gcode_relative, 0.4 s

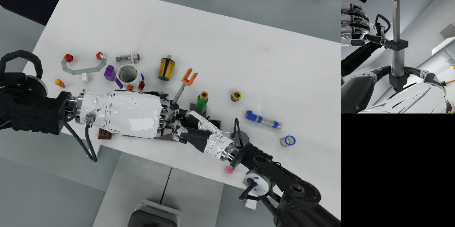R 361 50 231, -20 90 40, 65 43 -63, 21, tips -1 105 196, -2 160 204, -11 117 143, -31 122 144, -48 129 144. L 356 51 291, 42 -32 -85, -18 -95 26, 45, tips 26 95 198, 28 168 208, 31 119 145, 49 121 142, 66 128 140. Camera 241 -21 760, 25 12 -96, 36 -93 -2

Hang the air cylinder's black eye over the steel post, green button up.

T1 G91 G1 X0.0 Y0.0 Z0.0 A0.0 B0.0 C0.0 S0.0
T2 G91 G1 X-8.6 Y16.2 Z-12.8 A-7.0 B15.8 C4.2 S51.2
